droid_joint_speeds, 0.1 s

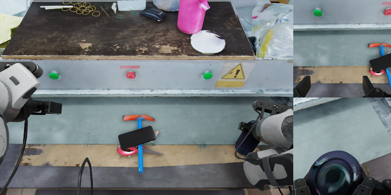R joints -29 -9 -3 -167 -42 188 30, 416 -408 145, 45 -17 -88, -33 -94 1, 72. L joints 5 -63 7 -161 1 125 9, 350 304 395, 47 -2 -88, -2 -100 2, 88. Camera -2 7 933, 59 0 -80, 0 -100 0

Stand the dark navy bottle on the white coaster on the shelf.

[0.55, -0.41, -0.32, 0.14, 0.26, -0.53, -0.20, 0.64, 0.00, 0.00, 0.00, 0.00, 0.00, 0.00, 0.00, 0.00]
